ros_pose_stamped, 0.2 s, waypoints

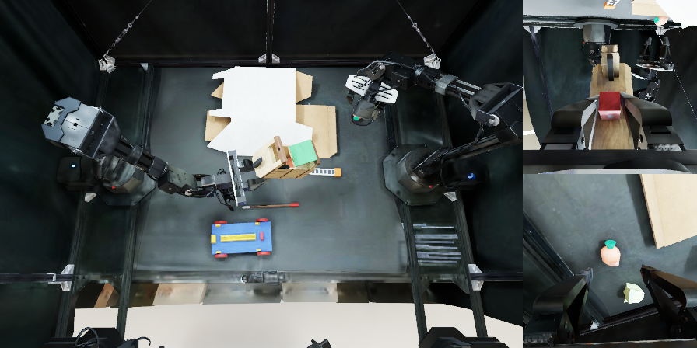R 214 -298 87, -1 2 -100, 40 92 2, 61. L -39 7 167, 21 -97 -8, 98 21 0, 22. Camera -315 26 1022, 30 0 -95, 0 -100 0
right_pose: {position: {x: 0.2135, y: -0.2980, z: 0.0869}, orientation: {x: -0.204, y: -0.979, z: -0.009, w: 0.005}}
right_gripper: {position: 0.0608}
left_pose: {position: {x: -0.0386, y: 0.0067, z: 0.1669}, orientation: {x: 0.460, y: 0.571, z: -0.427, w: 0.529}}
left_gripper: {position: 0.0222}

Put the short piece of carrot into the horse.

right_pose: {position: {x: 0.2210, y: -0.3118, z: 0.0721}, orientation: {x: -0.191, y: -0.982, z: 0.005, w: -0.001}}
right_gripper: {position: 0.0610}
left_gripper: {position: 0.0000}
